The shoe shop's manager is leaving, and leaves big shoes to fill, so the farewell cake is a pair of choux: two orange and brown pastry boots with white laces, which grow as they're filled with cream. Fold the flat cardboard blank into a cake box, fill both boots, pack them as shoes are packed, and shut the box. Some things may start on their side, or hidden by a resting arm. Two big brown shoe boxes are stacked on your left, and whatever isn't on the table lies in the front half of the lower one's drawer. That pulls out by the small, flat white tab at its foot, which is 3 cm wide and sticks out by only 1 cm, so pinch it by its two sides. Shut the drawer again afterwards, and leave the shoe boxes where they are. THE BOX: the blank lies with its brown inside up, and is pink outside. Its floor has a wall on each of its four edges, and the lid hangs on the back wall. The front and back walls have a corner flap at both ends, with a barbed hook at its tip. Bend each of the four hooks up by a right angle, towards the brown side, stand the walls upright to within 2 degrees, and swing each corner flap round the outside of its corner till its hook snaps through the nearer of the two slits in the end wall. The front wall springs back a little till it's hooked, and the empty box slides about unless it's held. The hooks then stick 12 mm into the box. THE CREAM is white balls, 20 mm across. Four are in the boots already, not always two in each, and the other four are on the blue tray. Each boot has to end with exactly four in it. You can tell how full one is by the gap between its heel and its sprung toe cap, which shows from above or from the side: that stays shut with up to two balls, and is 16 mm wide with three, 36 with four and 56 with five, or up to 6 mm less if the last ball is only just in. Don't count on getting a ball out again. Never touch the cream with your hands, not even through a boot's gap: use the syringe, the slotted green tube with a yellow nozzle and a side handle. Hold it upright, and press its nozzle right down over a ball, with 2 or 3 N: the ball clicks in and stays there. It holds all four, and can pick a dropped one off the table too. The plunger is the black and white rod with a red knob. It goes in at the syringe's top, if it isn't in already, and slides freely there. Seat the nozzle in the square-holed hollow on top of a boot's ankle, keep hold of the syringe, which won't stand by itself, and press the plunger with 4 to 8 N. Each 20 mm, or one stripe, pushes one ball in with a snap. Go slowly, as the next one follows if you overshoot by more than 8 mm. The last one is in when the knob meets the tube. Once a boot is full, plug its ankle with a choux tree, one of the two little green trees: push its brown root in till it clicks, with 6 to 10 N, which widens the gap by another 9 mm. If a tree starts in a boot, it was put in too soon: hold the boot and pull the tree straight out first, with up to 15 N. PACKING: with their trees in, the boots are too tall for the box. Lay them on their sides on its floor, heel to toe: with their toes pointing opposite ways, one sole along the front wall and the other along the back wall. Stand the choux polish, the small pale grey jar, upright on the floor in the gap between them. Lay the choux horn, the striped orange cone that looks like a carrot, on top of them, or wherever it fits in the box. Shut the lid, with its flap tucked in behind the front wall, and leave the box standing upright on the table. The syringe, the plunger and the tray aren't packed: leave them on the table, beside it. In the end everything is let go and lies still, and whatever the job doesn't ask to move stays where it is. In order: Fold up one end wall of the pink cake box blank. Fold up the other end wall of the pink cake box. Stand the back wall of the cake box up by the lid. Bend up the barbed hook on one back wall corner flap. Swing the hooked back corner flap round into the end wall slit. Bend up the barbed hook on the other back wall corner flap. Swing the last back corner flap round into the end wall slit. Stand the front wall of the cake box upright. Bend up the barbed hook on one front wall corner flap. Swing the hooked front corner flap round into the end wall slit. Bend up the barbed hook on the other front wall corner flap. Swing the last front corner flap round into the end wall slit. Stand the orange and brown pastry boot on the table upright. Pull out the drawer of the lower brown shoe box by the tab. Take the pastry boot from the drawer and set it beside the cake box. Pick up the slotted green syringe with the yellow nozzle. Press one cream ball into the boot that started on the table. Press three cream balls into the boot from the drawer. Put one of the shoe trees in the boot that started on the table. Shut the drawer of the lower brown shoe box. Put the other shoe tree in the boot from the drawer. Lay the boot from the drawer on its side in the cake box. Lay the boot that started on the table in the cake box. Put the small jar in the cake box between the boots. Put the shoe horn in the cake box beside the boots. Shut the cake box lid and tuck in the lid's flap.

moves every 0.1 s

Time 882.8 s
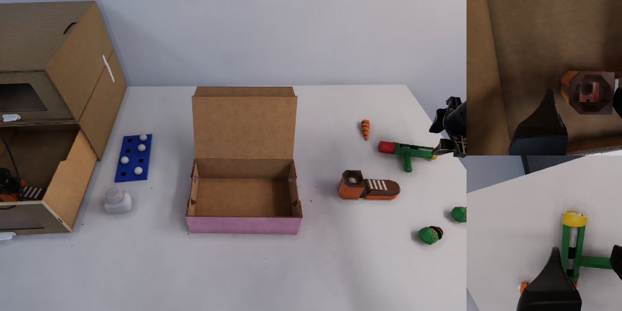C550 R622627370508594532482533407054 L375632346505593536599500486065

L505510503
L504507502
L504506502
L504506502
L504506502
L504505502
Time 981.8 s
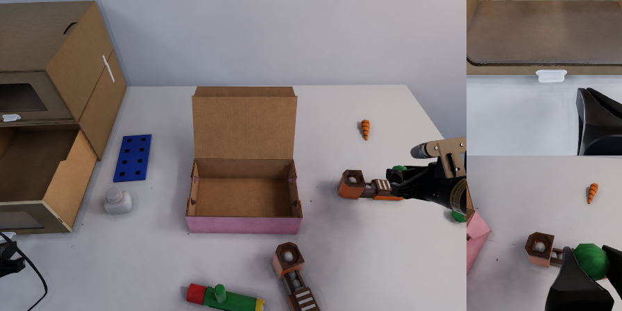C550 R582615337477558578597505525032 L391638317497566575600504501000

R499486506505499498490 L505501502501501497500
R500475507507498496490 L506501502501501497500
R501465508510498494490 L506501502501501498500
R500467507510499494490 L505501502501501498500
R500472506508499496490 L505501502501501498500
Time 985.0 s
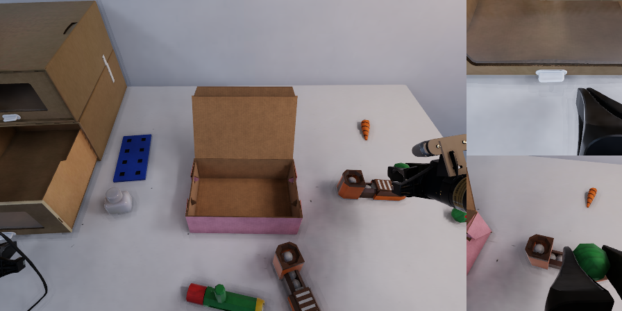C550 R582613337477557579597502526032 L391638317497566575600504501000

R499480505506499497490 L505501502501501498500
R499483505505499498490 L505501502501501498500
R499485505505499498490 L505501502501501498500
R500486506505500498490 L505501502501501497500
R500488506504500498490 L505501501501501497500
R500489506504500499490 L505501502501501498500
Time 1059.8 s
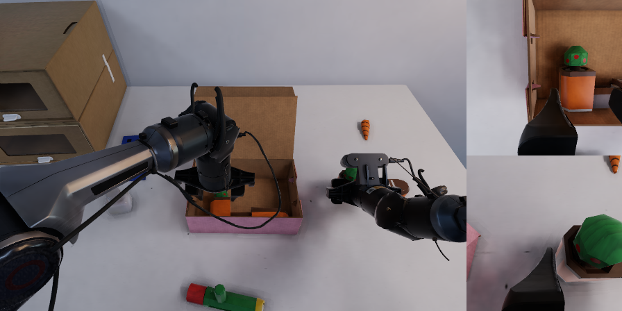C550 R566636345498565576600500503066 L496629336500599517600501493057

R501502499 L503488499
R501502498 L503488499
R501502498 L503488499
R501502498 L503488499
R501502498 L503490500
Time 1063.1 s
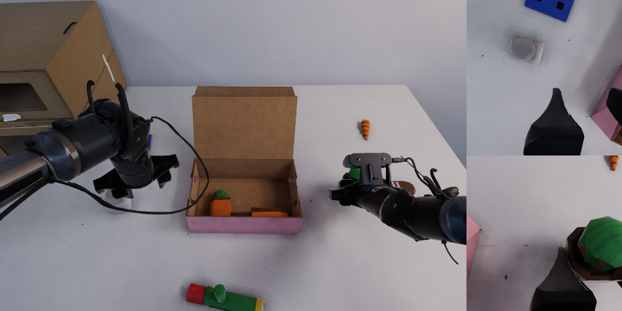C550 R567635342498568573600499504044 L456622339488595527592501539052

R500477504502494497490 L461502503505486502500
R499479504502492496490 L459502503505486502500
R499480504502491495490 L456502504505485502500
R499481504503490495490 L461502503504487502500
R499481504503488494490 L474502502502491502500
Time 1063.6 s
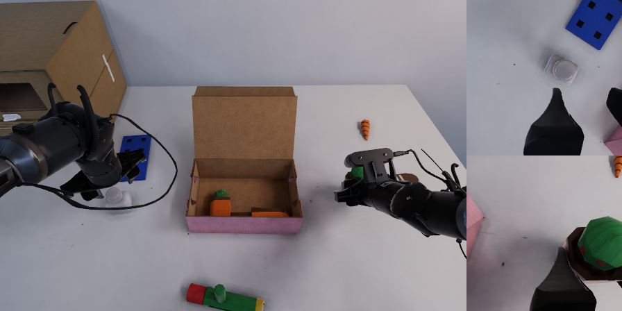C550 R568632341494571571598492516044 L439621341481594529583499556052

R500480503502487493490 L486503501501496502500
R500480502501485491490 L494503500
R499479502501484490490 L495503500
R499479503501483488490 L495503500
R500479503502483488490 L495503500
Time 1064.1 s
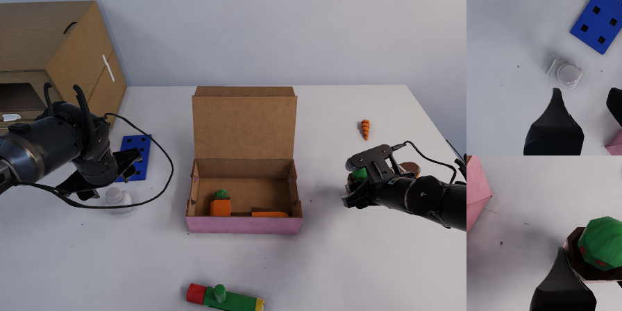C550 R569630340489575565592483536044 L438621341480593529582500558052

R501479502501483487490 L495504500
R501479502501483487490 L495504500
R501480502501483486490 L495503500
R501481502501483486490 L495503500
R501482502500483484490 L495503500
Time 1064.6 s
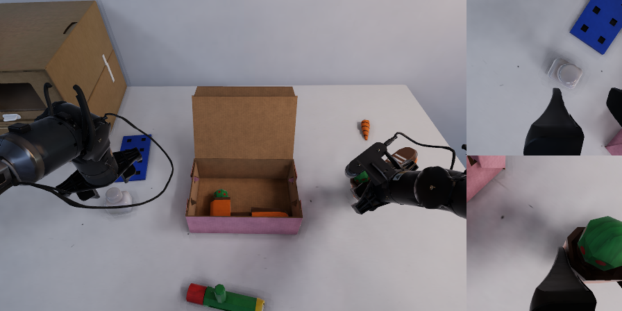C550 R570627338488581558577470557044 L438621341480593529582500558052

R501483502499483482490 L495504500
R502483502498484482490 L495503500
R501484502498485483490 L496503500
R500486501498485484490 L497503500
R500487501498485485490 L497503500
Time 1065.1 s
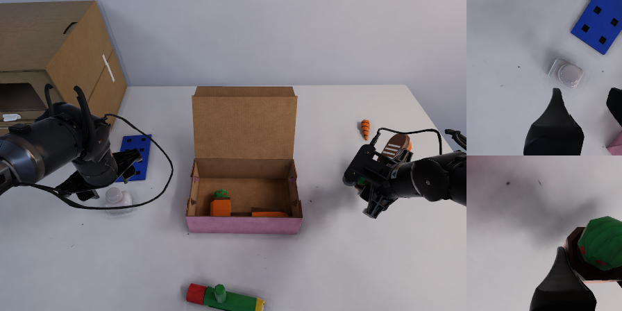C550 R572626337496587549554460574044 L437621341479593529582500558052

R500489501497485484490 L497502500
R500491501497484484490 L497502500
R500493501496484483490 L497502500
R501495501495484483490 L497502501
R501496501494485483490 L497502501
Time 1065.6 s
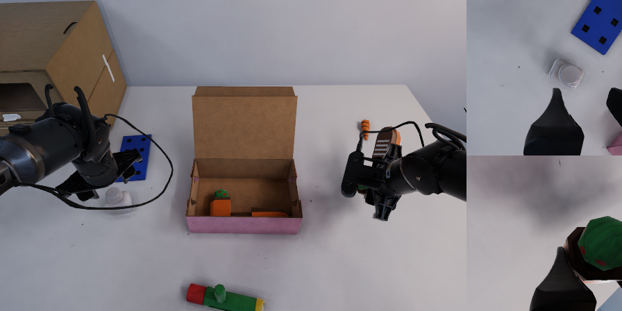C550 R573625336506591541528458587044 L437621341479593530582500558052

R501496501494485483490 L498502500
R501497501494485483490 L498502500
R501498501494486482490 L498502500
R501498500494486482490 L498502500
R502498500494486482490 L498502500
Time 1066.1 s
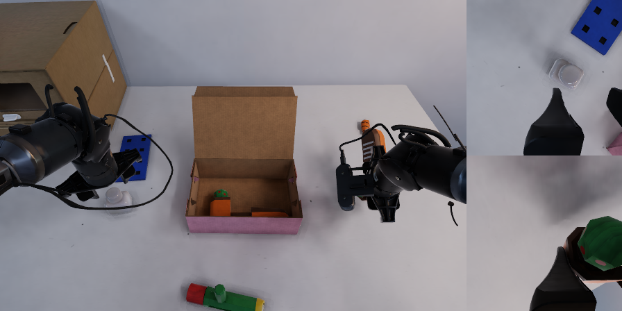C550 R574627335520592533500466594044 L437621341479593530582500558052

R502498500494486482490 L498502500
R502498500494486482490 L499502500
R503498500494486482490 L499501500
R503497500494486482490
R503497500493486481490
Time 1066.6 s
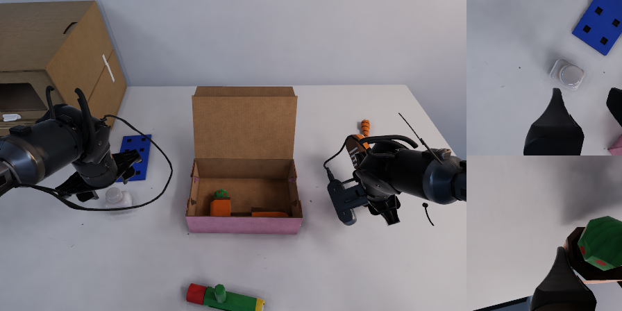C550 R574629334535589530474479594044 L437622341479593530582500558052

R504497500493487481490
R504498500493487481490
R504498500494487481490
R504499500494488482490
R504501500494488483490
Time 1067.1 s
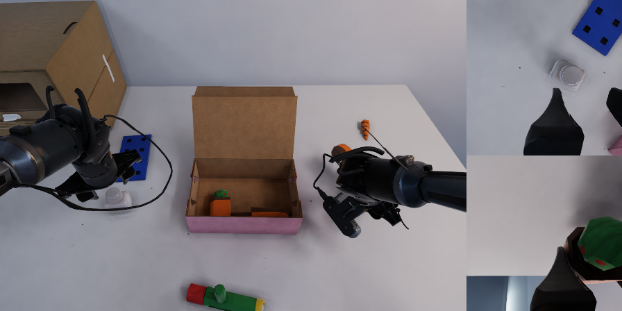C550 R574632334549582529453497588044 L437622341479593530582500558052

R504505500496492488490
R504508500498496492490
R504508499500499495490
R502507499501500497490
R501505500
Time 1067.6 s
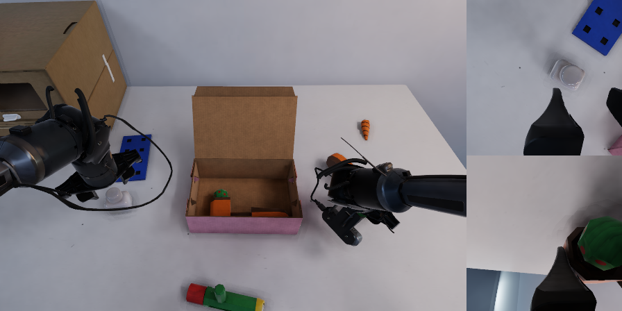C550 R575636334554579528448505585044 L437622341479593530582500558052

R500504501
R500504501
R501504501
R501503500
R501502500
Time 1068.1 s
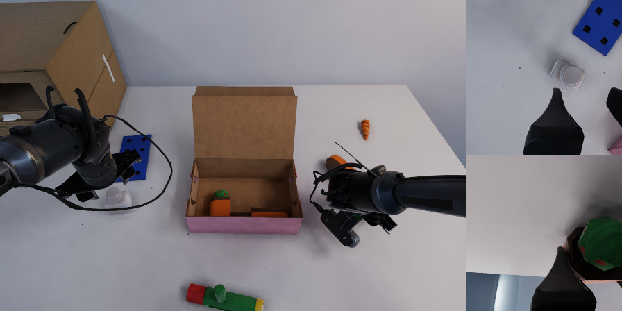C550 R575639334555578530448504585044 L437622341479593530582500558052

hold
hold
R500501498
R500501498
R500501498
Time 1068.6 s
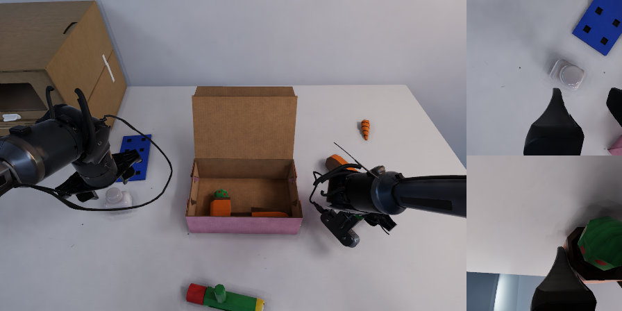C550 R575639335555578530448504585044 L437622341479593530582500558052

R500501498
R500501498
hold
hold
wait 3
R501500499500501500517
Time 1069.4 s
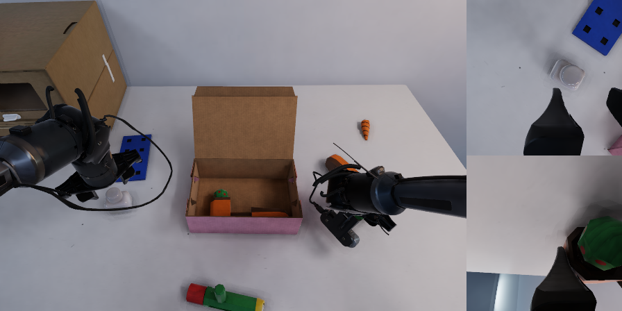C550 R575639335555578530448504585046 L437622341479593530582500558052

R501500499500501500517
R495488495500500500510
R488475492
R484459489
R481447489
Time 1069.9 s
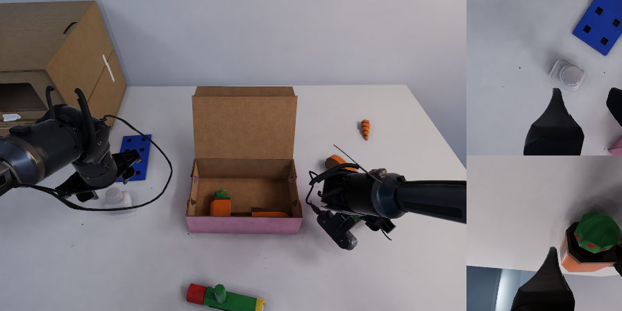C550 R571633331556578529448505585059 L437622341479593530582500558052

R486452492501504503500
R491462494501509506500
R497478498502514509500
R499487500503517511500
R502492502504519512500
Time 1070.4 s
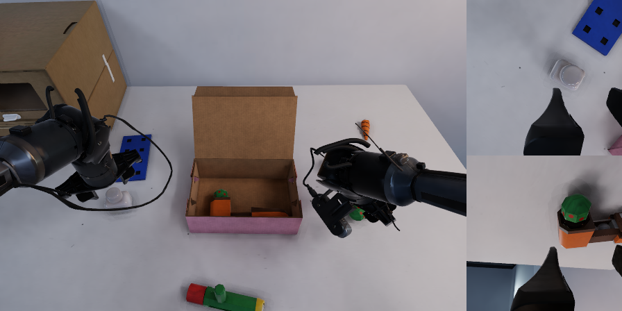C550 R568623330553582523461499592059 L437622341479593530582500558052

R502493503505520513500
R502494503505521513506
R502495503505521513506
R502496503504521513500
R502497503504520514500
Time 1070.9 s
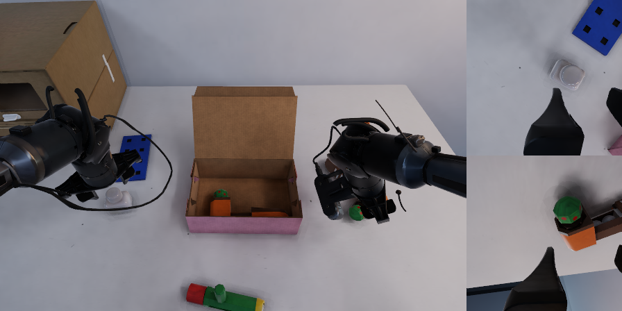C550 R570623330544589514490489599065 L437622341479593530582500558052

R501497504504520514500
R501497505504520514500
R499497506505520514500
R499497507506520514500
R499497507506520514500
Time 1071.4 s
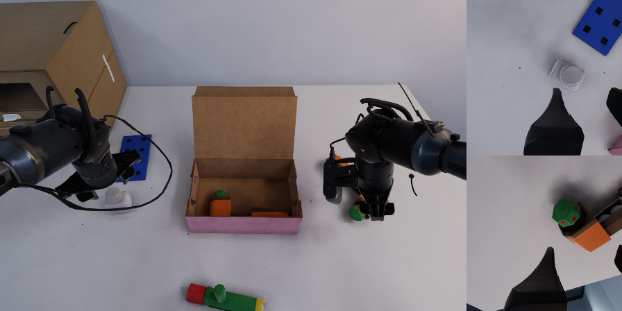C550 R571625329532595505522487597065 L437622341479593530582500558052

R499496508506520514500
R498496509506519514500
R498495509507519514500
R498495509507519514500
R499494509507520514500
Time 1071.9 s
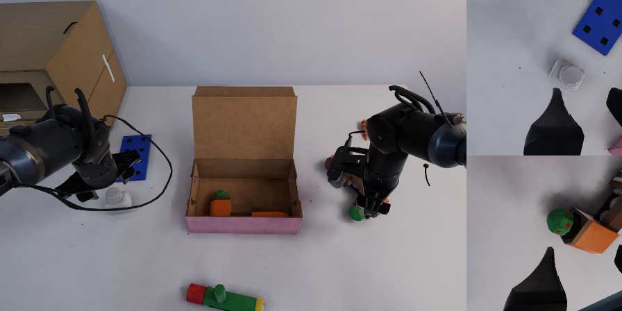C550 R572626330517598503550489586065 L437622341479593530582500558052

R499493508510535512500
R498492507512550510500
R498492506513562509500
R499492505514566509500
R499492505514566509500
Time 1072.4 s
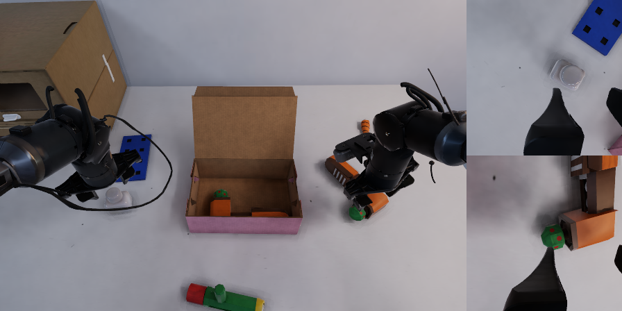C550 R572627330512599506595487527065 L437622341479593530582500558052

R499492505514566508500
R499491505513566508500
R499491504513566508500
R499491504513566508500
R498492505513566509500
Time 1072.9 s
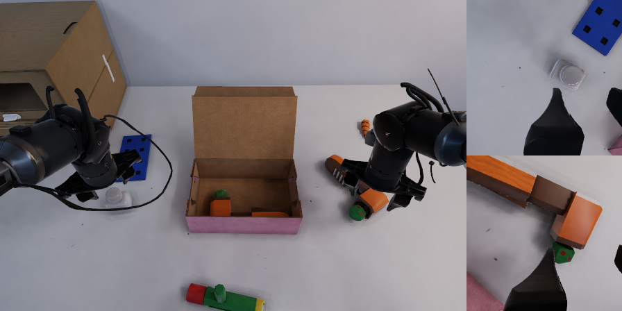C550 R571627330515598510577495436065 L437622341479593530582500558052

R498492505510544506500
R499491505507523504500
R499491505505506502500
R499491505504501501500
R499491505504500501500
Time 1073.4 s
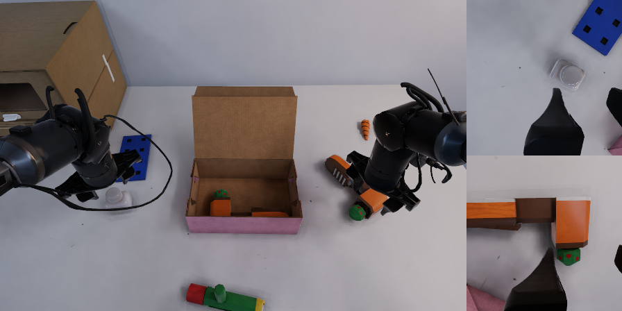C550 R570627330516598510555500416065 L437622341479593530582500558052

R499491505503499501500
R499491505503499501500
R499491505503499501500
R499491506504499501500
R499491506504499501500
R499491505504499501500
R499491505503499501500
R499491505503499501500
R501502507504498501500
R502511509505498502500
R503513508504498502500
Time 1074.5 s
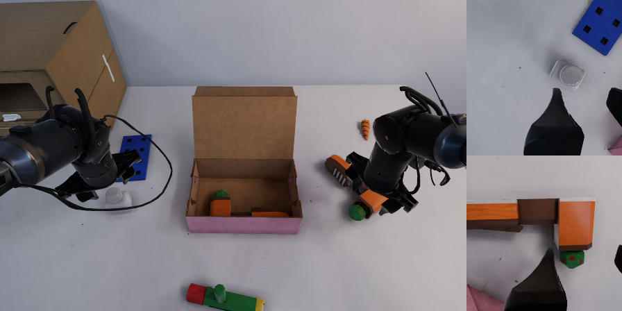C550 R570629330515598512555502416065 L437622341479593530582500558052

R504514507503499501500
R503513506
R503511506502498501500
R504509506502498500500
R503506506
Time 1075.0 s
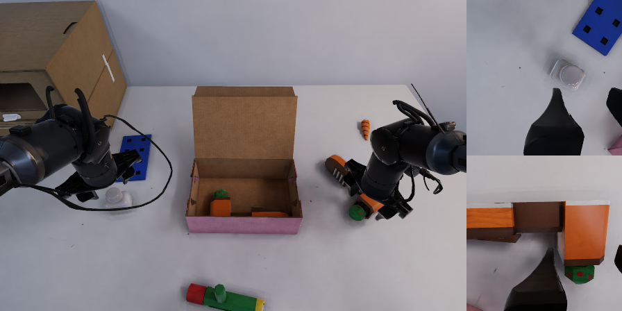C550 R571635331514598513555503416065 L437622341479593530582500558052

R503505506
R503505505
R504505505
R504505505
R504502505
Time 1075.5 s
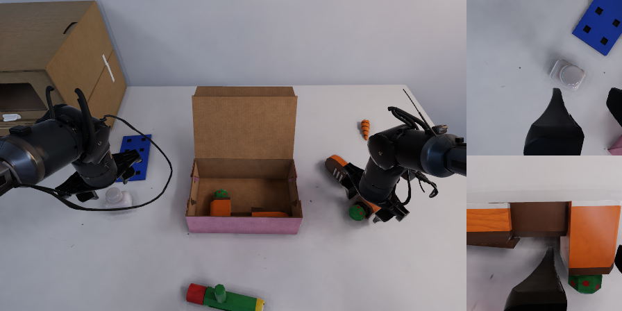C550 R571639332514598513555503416065 L437622341479593530582500558052

R504500505
R504498505
R504497504
R503497504
R503497504
R503497504
R503497504
R503497504
R503497504
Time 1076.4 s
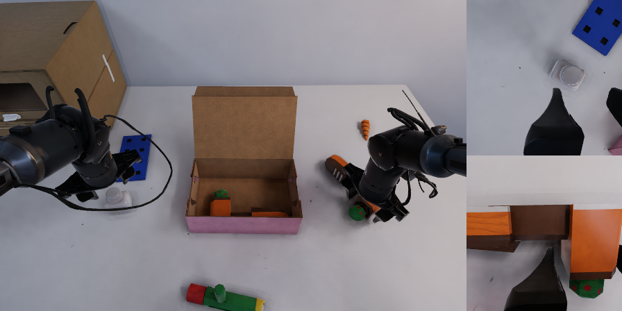C550 R572639332514598513555504417065 L437622341479593530582500558052

R502497503
R501498502
R500498502
R500497502
R500498502
R500498502
R500498502
R500498502
R500498501
R500498501
R500498501
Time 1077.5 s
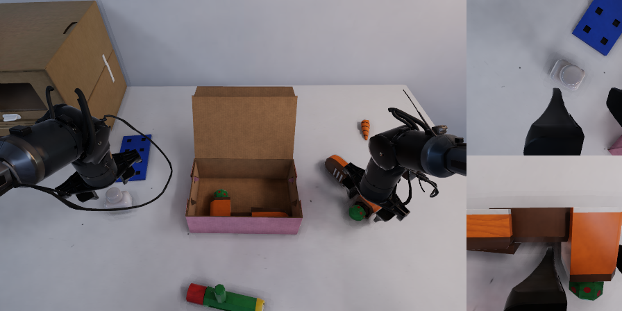C550 R572639332514598514556504417065 L437622341479593530582500558052

R500498501501500501467 L497512504500498500500
R500498501501500501467 L494524508
R500483501501500500482 L493532510500497500500
R499468500502500501489 L492535510500497500500
R498470501502500501489 L495524507
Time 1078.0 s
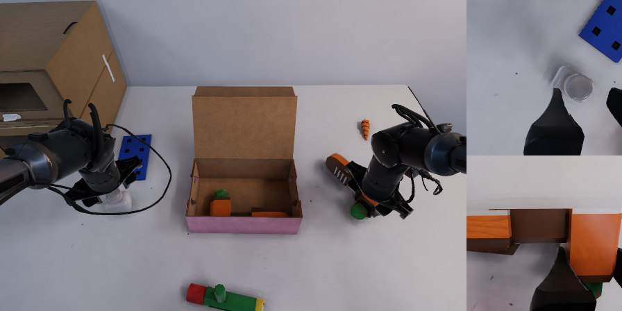C550 R573636332514598513556503418044 L434631344478593530580500561052

R495462504507499502489 L497517505
R491457505511498503490 L498513504
R488449505514497504490 L497514504
R489461505511497503490 L498511502
R488461505511497503490 L499507501
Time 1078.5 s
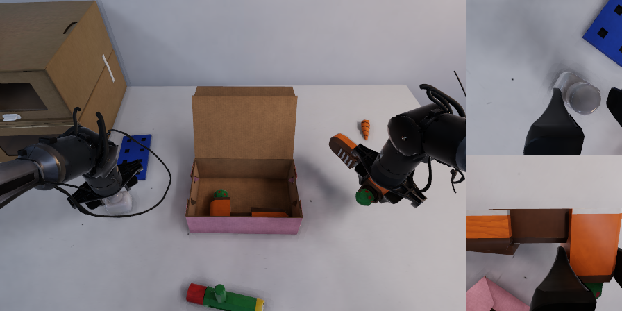C550 R571623333512596524558512420044 L433635345478593530579499561052

R487458504512496504490 L499505500
R485449505515495504490 L500504500
R488459505513496504490 L500504499
R483460505512494504490 L500504499
R479459506512492503490 L499503499
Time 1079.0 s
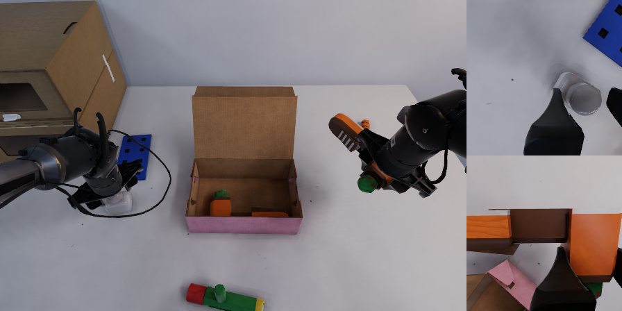C550 R568610333508592537563524426044 L433635345478593530579499561052

R479461506511492503490 L500503499
R472464507510488502490 L500503499
R466467507509484501490 L500503499
R458474507506480499490 L500503499
R453480508504478498490 L500503500
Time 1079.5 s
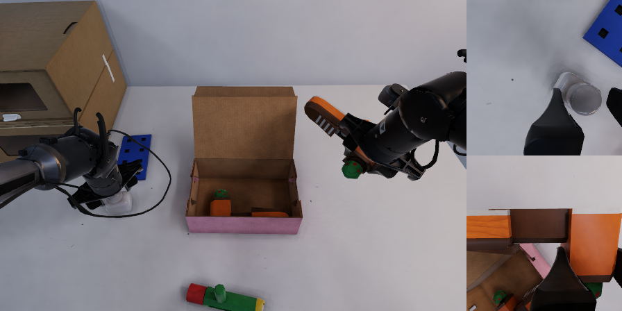C550 R556601335500589545576530442044 L433635345478593530579499561052

R465487506502484498490 L500503499
R465492506501484497490 L499503499
R462493507500483497490 L500503500
R468491507501485498490 L500503500
R465491507501484498490 L500502500
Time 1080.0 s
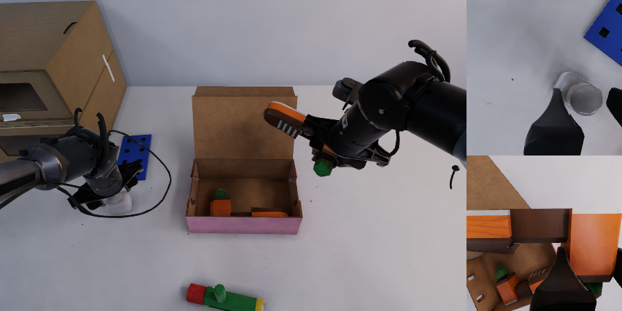C550 R543601337494590543589524461044 L433636345478593530579499561052

R461491507501482498490 L500502500
R466491505501485499490 L500502500
R463495505500484498490
R459498505498482498490
R468497504499486499490
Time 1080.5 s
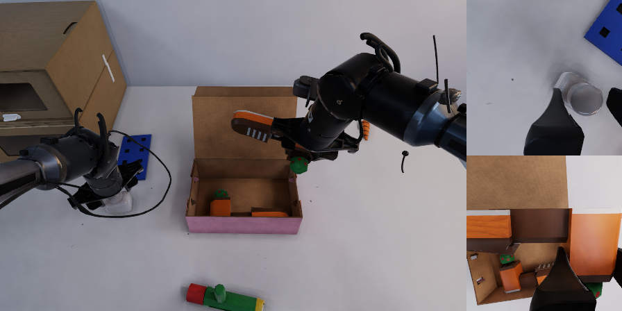C550 R531602340490592538597518482044 L433636345478593530579499561052

R472507501497488498490
R473516501495489497490
R475517502495490497490
R479517501495492497490
R483514499495494498490
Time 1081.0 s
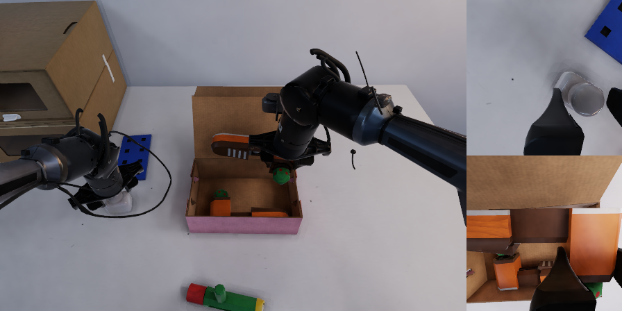C550 R523612341493596528599509494044 L433636345478593529579500561052

R485510500496496499490
R487507500497497500490
R488504499498497501490
R489502499499497502490
R489500499499498502490
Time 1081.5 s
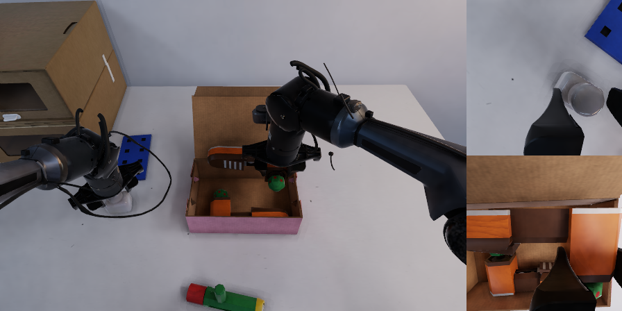C550 R521618341496597523600505498044 L433636345478593529579500561052

R489499500499498502490
R489499500500498502490
R489499499499498501490
R490497499
R491494499
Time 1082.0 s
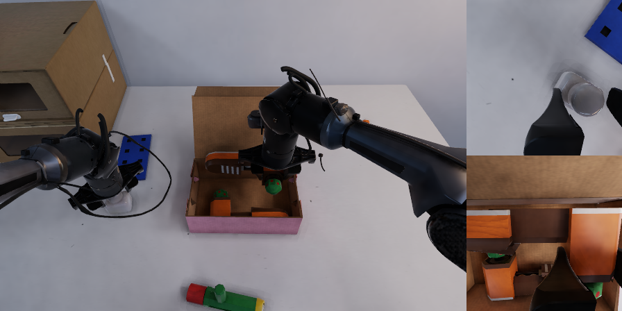C550 R520621341497598520600503499044 L433636345478593529579500561052

R492492499501499503490
R493491499501499503490
R493491499501499503490
R493491499501500503490
R493491499501500503490
R493491499501500503490
R492491499501500503490
R493491500501500503490
R493491499501500503490
R493491499501500503490
R493491499501500503490
R493491499501500503490
R493491499501500503490
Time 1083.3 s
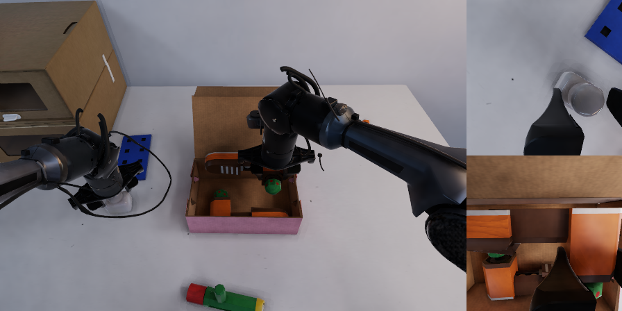C550 R520621341497598520600503500044 L433636345478593529579500561052

R494492499501500503490
R495493499
R497495500
R498495500
R499495500
R499495500
R497508500499500500490
R496520499497500500490
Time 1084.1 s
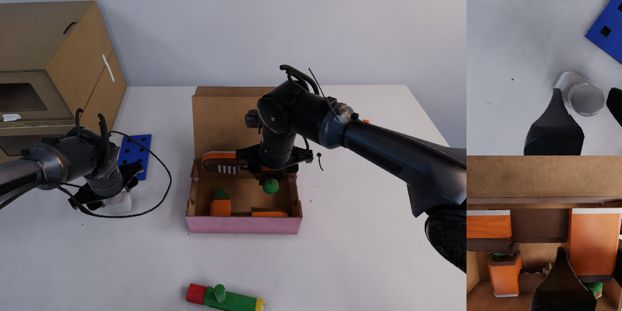C550 R518621341496598520600504500044 L433636345478593529579500561052

R496529500
R496535500
R498526500
R498523501
R498520502
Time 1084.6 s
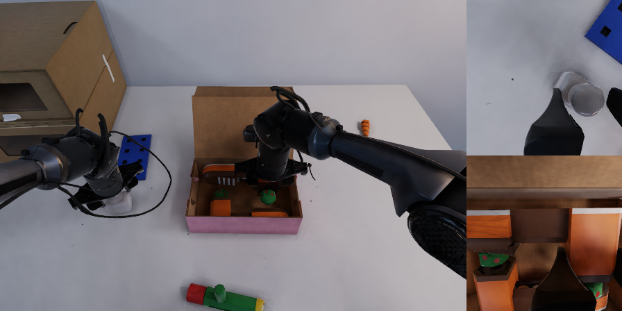C550 R518631341496598517600504501044 L433636345478593529579500561052

R498520502
R499519502
R500517502
R500514502
R500510502
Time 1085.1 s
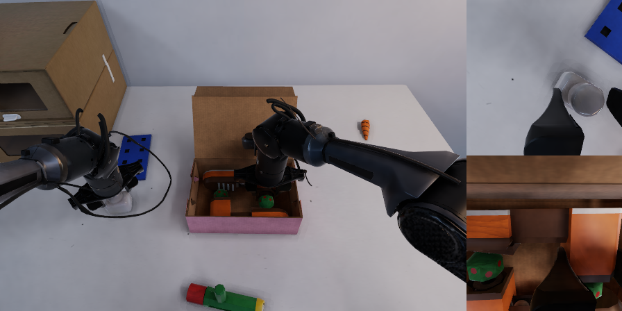C550 R517637341495598517600504501044 L433636345478593529579500561052

R500509502
R501510502
R501511502
R501511502
R502511501
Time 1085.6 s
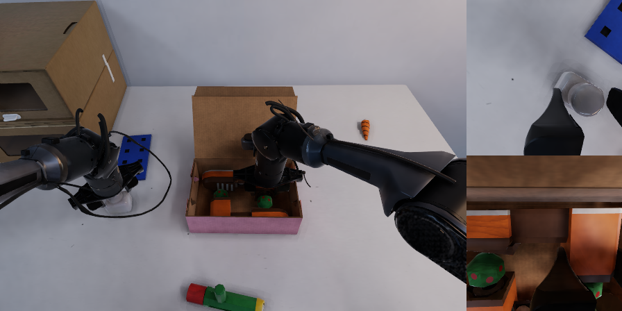C550 R517638342494598519600505501044 L433636345478593529579500561052

R503511501
R503511500
R503511500
R503511500
R503510500
R503510500
R503511500
R503511500
R503510500
R503511500
R503511500
R503510500
R503510500499501499515 L500500500500500500467
R503511500499501499515 L500500500500500500467
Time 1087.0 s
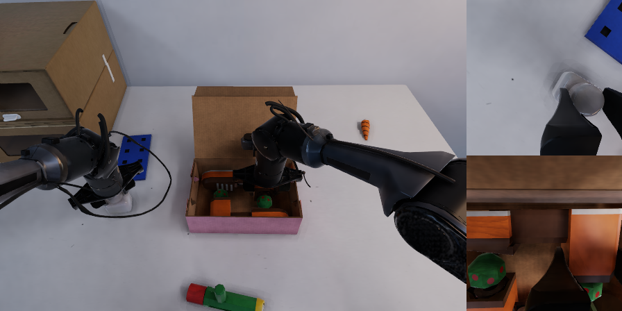C550 R516638343494598519600506502052 L433636345478593529579500561035

R504497497499501499509 L501486500500501500482
R505482494 L502472499500502500489
R506469493 L509469499501506500489
R505459493 L516470497502510499489
R504461494500501500500 L520477497503512499490
